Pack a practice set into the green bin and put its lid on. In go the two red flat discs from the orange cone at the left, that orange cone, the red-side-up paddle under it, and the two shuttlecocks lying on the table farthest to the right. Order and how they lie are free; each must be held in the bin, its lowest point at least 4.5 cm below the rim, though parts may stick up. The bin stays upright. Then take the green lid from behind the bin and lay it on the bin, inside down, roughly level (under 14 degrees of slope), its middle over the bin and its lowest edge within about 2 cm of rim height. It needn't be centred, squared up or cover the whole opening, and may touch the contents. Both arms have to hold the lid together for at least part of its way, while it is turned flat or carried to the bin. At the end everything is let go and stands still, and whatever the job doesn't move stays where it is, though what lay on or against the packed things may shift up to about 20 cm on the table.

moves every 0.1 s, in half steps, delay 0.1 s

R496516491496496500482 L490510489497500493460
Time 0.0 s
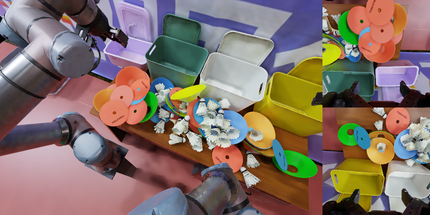C562 R628596302521586546407503537087 L459602375520588542409501541088

R493532484493492500482 L479520480496498488460
R484572462483480501482 L456546457489498472460
R476606443475470503490 L435566437485496460490
R469642425465460504490 L413590412480494445460
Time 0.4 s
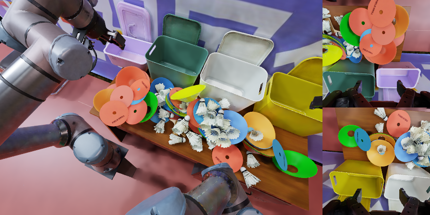C562 R627600300520587544406504534074 L457604373524588540409507540070

R462668409459454505500 L396606394475492433471
R457684401455448505500 L386614383475492426485
R454694395452446506500 L380618378474490421487
R454700392452444506500 L377618375475490419493
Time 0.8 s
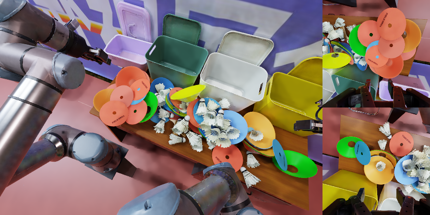C562 R623619290511594532401506515069 L444617361544584531413533535038

R453702389451444507500 L377620375473488418500
R455702390451444507500 L375618374474486416500
R455700390451444507500 L374616376474486416500
R458682399455448505500 L374616376475484414500
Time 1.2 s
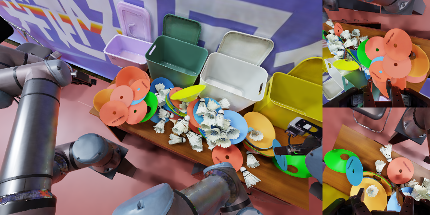C562 R617643277503599514400504491069 L429633346568569523427563526034

R460666408457452504500 L375616374475486414500
R468632426467462503500 L389618383475486419500
R475604440475470503500 L404624389477488423500
R484568462483480501500 L447634414482490437500
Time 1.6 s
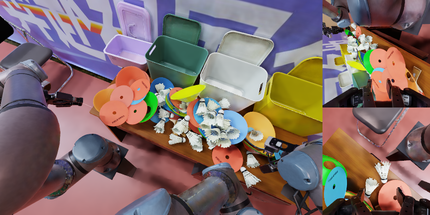C562 R613663266500600497404499471069 L414648331587545520452587513034

R491542476490488501500 L488646436485492451500
R496522488495492501500 L526642465490496466500
R499512495 L556638485494498480500
R499506497 L560612497497498489500
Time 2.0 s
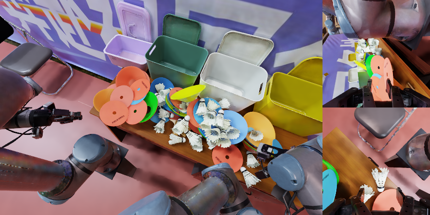C562 R611670263500600491406497465069 L410665323594526521472596506034

L559590503
L542558504
L527536502
L515520502
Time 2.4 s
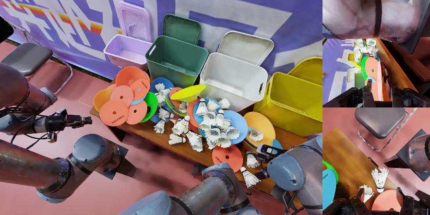C562 R611670262500600491407496464069 L417676323595523521475597505034

L507510500
L504504500
hold
hold
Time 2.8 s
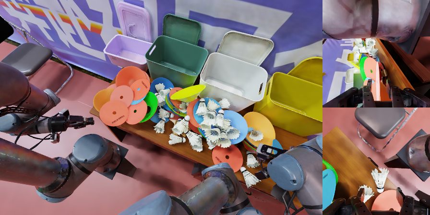C562 R611670262500600491407496464069 L418678323595523521475597505034

hold
R500518496 L518506502
R498538492 L535512505501502498500
R497582482500502500500 L562518510
R496618472 L585522514
R496636472 L587522516
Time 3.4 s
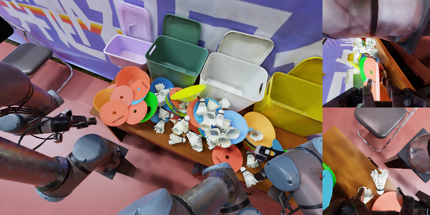C562 R611675261500600491407496464069 L422679324595523521476597505034

R495640474500504500500 L582520515
R495622481 L559514510501500498466
R496602488 L538508507501500498466
R497568493500502500460 L521504504501500498466
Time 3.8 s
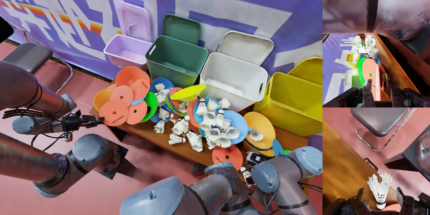C562 R611691258499600491406496465069 L431682326595522520476597506034

R498542496500500500460 L511502502
R498522499500500500460 L504500500500500500476
R498510499 L502500501500500500490
R500504500500500500460
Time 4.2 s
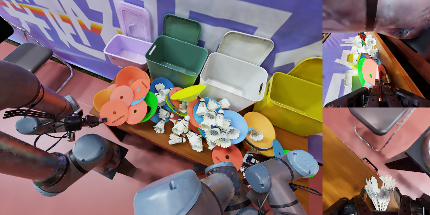C562 R611697258499600491406496466053 L433682326595522521477597506003

R500502500500500500460
R500500500500500500461
R500500500500500500461
R500500500500500500461
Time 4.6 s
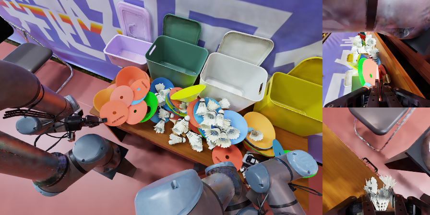C562 R611698258499600491406496466038 L433682326595522520477597506003

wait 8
L500486500
L500472500
R500482500 L499436502
R500464500 L496408502
R499422506 L493390507
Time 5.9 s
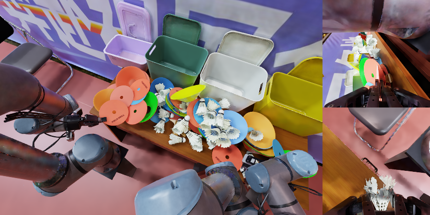C562 R610697258499600491406496466038 L433679326595522521477597506003

R497384512 L489380510
R492364521 L489394510
R487352529 L489412510
R485370528 L493440507
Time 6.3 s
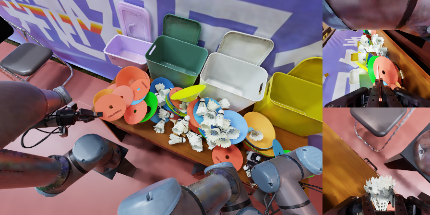C562 R610686259499600491406496466038 L432666327595522520477597506003

R486392527 L495462504
R489426519 L498480503
R493454512 L499490502
R496474507 L500496500
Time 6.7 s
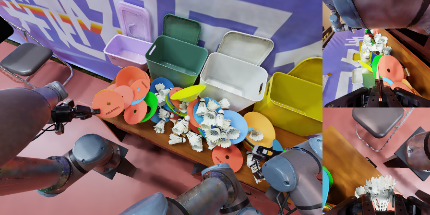C562 R609673262499600491406496466038 L431660328595522520477597506003

R498486503
R499492502
hold
hold
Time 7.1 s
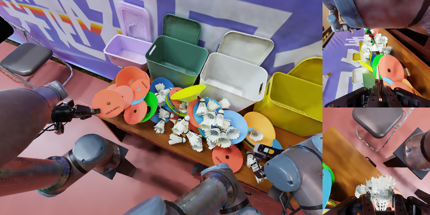C562 R608670262499600491406496466038 L431660328595522521477597506003

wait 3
L504488512500504504497
L510476522499506509497
L524448550499516521497
L536422571498524529497
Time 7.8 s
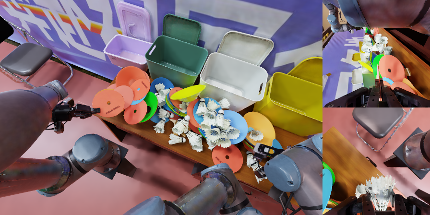C562 R608670263499600491406496466038 L432658329595523519475597506003

L549396596498532541497
L561374615499538548497
L577366627498542553497
L589362634498544553497
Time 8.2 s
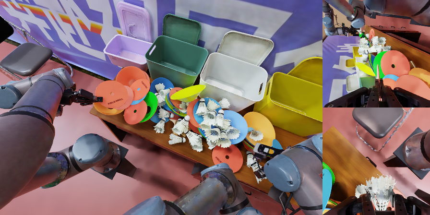C562 R608670263499600491406496466038 L437648340592538507462592508003

L608370639498542553497
L621380640499540551497
L638396638500536547497
L651410637500534542497
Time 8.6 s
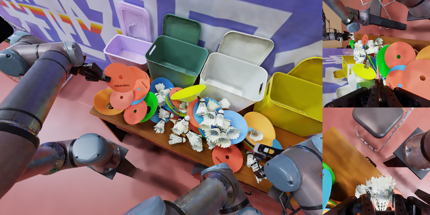C562 R608670263499600491406496466038 L448632356581557490445582516003

L666428632500530538497
L675442628501528533497
L682454623500524531497
L688464622499524528497
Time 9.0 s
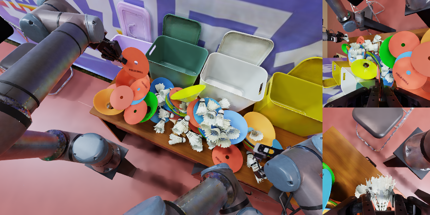C562 R608670263499600491406496466038 L467623372569570480435572524003

L689468620499522528497
L692472620498522527497
L690474619498522527497
L690476619498522527497
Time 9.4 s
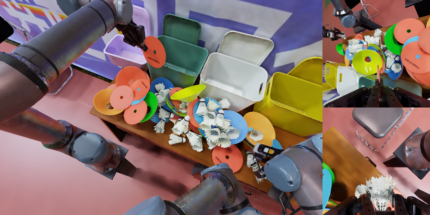C562 R608670263499600491406496466038 L489618387558577473429564530003

L687498612499520525497
L684518606499520525497
L667564583499516521497
L650604566498514518497
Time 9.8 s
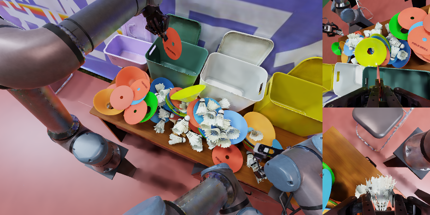C562 R608670263499600491406496466038 L511617400547582468426557536003

L620648538500510512497
L595680518500506507497
L574700501501504505497
L558712489
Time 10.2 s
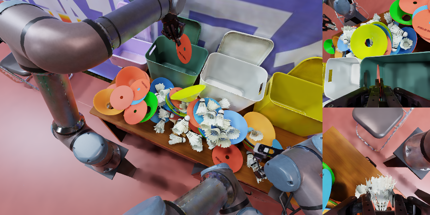C562 R608670263499600491406496466038 L527632406541585466424552539003

L546702486
L535690484
L524664487
L515640491
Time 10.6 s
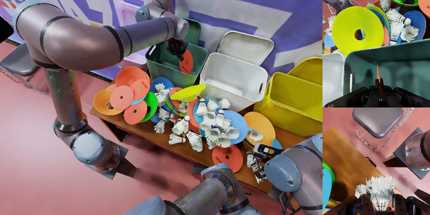C562 R608670263499600491406496466038 L533656405540585466424551540003

L507614493
L502594497
L501566498
L501544498
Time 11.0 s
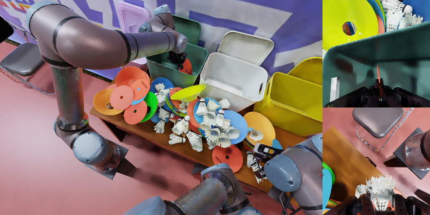C562 R608670263499600491406496466038 L534670404540585466424551540003

L500526500
L500514500
L500510500
L498506499
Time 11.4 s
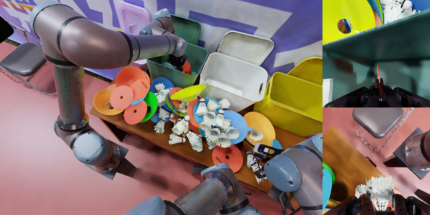C562 R608670263499600491406496466038 L534674404539585466424551540003

L498506499
L498506499
L500504500
L500504500
L500504500
L500504500
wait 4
R495488511500498500490 L501502498498500499537
R489476522501496503490 L501502498498500499537
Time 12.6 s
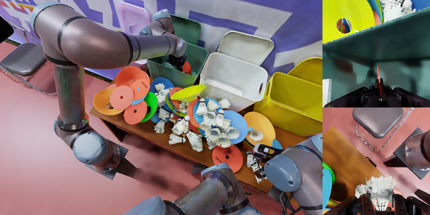C562 R608670263499600491406496466038 L534674404539585466424551540003

R477444549503492507490 L499500497498500499537
R465418572504488509490 L498500499500500500537
R451388599506482513490 L500498500500500500528
R441366616507480516490 L500498500500500500513
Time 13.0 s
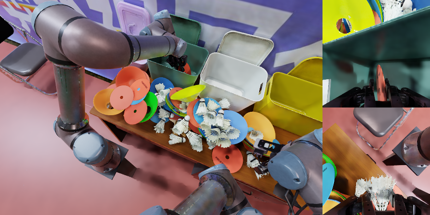C562 R606664267498600492407495463038 L534675404540585465424552540033

R432352630507476516490 L491482506
R427346638508476517490 L484466514
R421350649507476519490 L468424525
R415356654507474519490 L455386538
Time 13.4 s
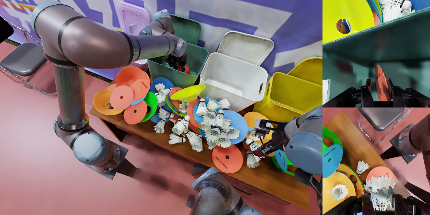C562 R599647282492600494412490454038 L534674405539585465424551539040

R407370663507474519490 L448342536
R401384669509474520490 L445310529
R394404677509474520490 L427296512501496498494
R388422683509474520490 L412294495501492498494
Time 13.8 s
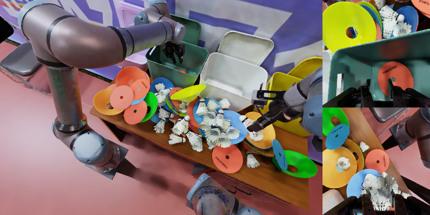C562 R589631302485599497418486445038 L528658409539585465424551539040

R383444687509474520490 L378324473502484497494
R380460689507474519490 L349354455503478495490
R376478691507474519490 L323398436504472493500
R375492693507474519490 L306438423504466493500
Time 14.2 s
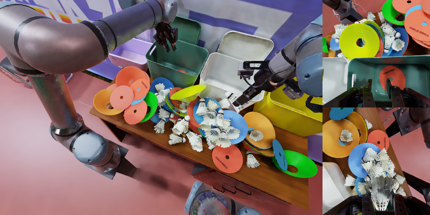C562 R573623327477597498427481434038 L512635406543585468422552535034

R372500694507474519490 L294464416504464493500
R372506694507474519490 L289480411504462493500
R372508694507476519490 L288488410504460493500
R371510691507476519490 L286492409504460493500
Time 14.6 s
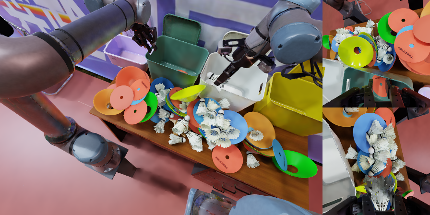C562 R560622347470595498435478427038 L491631397548584475419554525030

R371512691507476519490 L286494409505460491500
R371512691507476519490 L286494409505460491500
R373512692507476519490 L287494407505460491500
R373512692507474519490 L287496407504460493500
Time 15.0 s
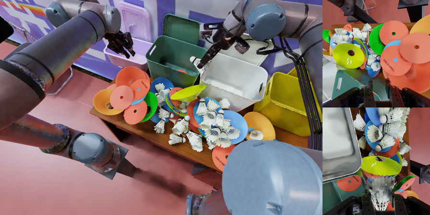C562 R545623370463593498444476421038 L465630387554583486418556512030

R372518689507474519490 L287496407502460492500
R372524689507476519490 L287496407502460492500
R375552677508478517490 L287496407502462492500
R377578666507480516490 L288496406504462493500
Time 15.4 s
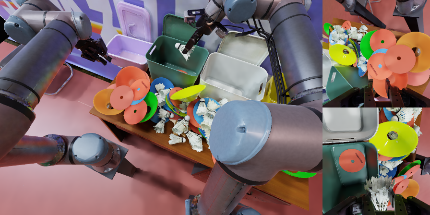C562 R529625396456590497456475414038 L435630375558581497419558498030

R391622635504484512490 L295510405504462493500
R404656610504486509490 L302526402504462493500
R421684579503490507490 L338566405504466493500
R433704555502494504490 L370602409504472493500
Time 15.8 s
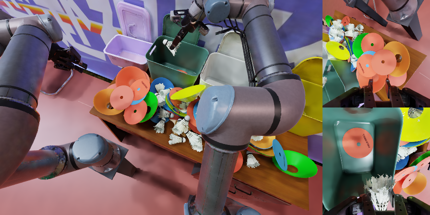C562 R517637411452588496462475411038 L413631366560580507421560488030

R445712537 L424644418503480495500
R449716525 L464676429502486497500
R460698515 L496680441501492498500
R466680510 L514676450
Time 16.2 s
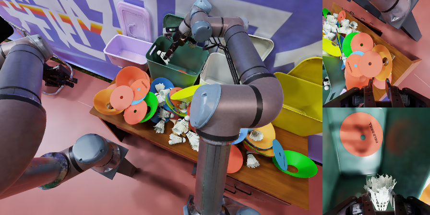C562 R510661416451587496464476410038 L402647356561578513424562481030

R475654503 L519644462
R478632501 L518614471
R483610497 L514574481
R488592497 L509544489
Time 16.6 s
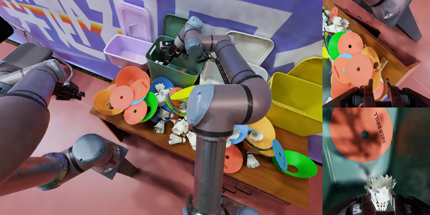C562 R507680417451587496464476410038 L403666351561578514424562480030

R490564496 L506522494
R495542497 L504508498
R497526498
R498516499
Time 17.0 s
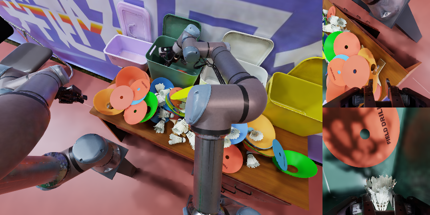C562 R505689417451587496464476410038 L404670350561578514425562480030

R498508499
hold
hold
hold
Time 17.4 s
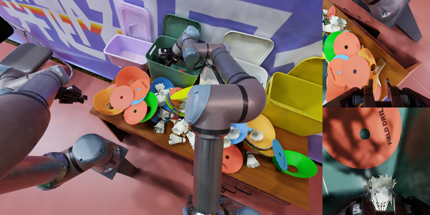C562 R505690417451587495464475410038 L404670350561578514425562480030

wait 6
R502500501500500500522 L512516503
R502500501500500500522 L526530504
R500500500500500500522 L544554508498500499500
R500500500500500500522 L559572510
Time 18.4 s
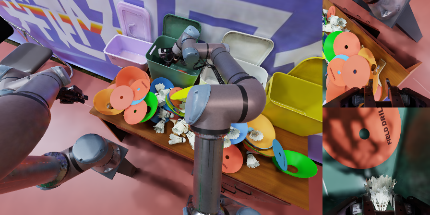C562 R505690417451587495464475410038 L405671350561578514425562480030

R500500500500500500522 L561574512
R500500500500500500507 L559572510
R503484502 L542552507498500499470
R506466501 L527534505498500499470
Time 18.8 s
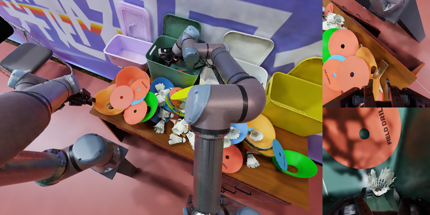C562 R505690417451587495464475410059 L412679351561578514425563479030

R513422501 L515518502498500499470
R521382504 L507510500
R536338499 L503506499500500500480
R547310492 L502504501500500500495
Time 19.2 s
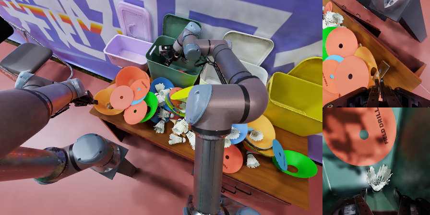C562 R506683417451587495464474410059 L415682352561578513425563479004

R559294484
R566284477
R574286463501502498500 L500494500502500492500
R581288451501504498500 L501486498505498484498
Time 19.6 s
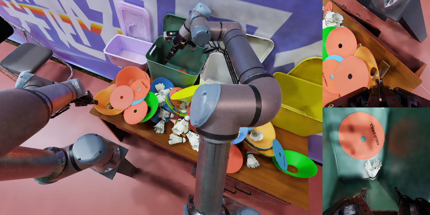C562 R513660416451587495464474410059 L415683352562578513425563479002

R592310423500512496516 L503472499508498472498
R600332395499518495516 L501460503510498461498
R606374361498528492516 L500450504513498452498
R610412335496534488516 L496442507515498446498
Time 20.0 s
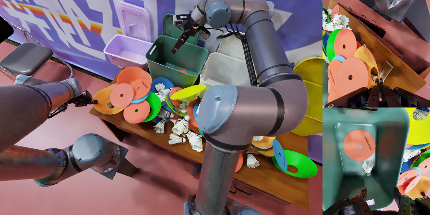C562 R523637408452588497461475412063 L415680352569571515432571480002

R610444316497540486509 L492436509516498439498
R610466305495542485500 L488430512518496436498
R609478299495544485500 L483426516517496433498
R608486297495546485500 L481424519518496432498
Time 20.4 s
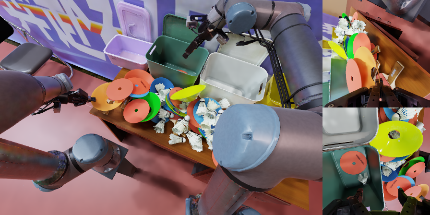C562 R536629387456590502446475419075 L415673352584551519451586485002

R608488297495546485500 L478424521518496432498
R608490297495546485500 L475424522518494432498
R608490297495546485500 L474426524517494433498
R608492297495546485500 L474428524517494433498
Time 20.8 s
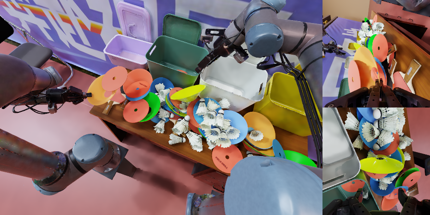C562 R549627363463593507430477432076 L413664354595523522478597491002

R608492297495546485500 L476438520516496444498
R608492297496546484500 L480448518512496453498
R608494297495546485500 L484464514508496467498
R608496297495546485500 L489476510505498480498
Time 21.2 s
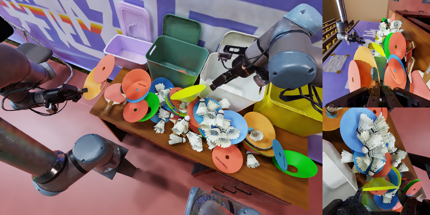C562 R563625339470595512417481447076 L411657356597498524502600497002

R610508298495546485500 L492488505504498490498
R611518300495546485500 L495494504
R614538307495546485500 L496496502
R615554312495546485500
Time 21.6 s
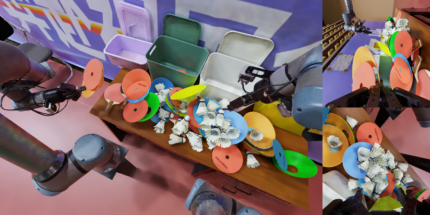C562 R577625315479597515408485464076 L410655357597492525508600499002

R618576323495546485500
R618596333495546485500
R619618348495544485500
R616634360494542487500
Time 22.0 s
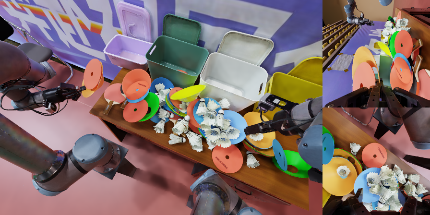C562 R591633293488598516402491483076 L410654357597492525509600499002

R614650375494538487500
R612658386496536488500
R603652401496532488500
R594642412496530491500
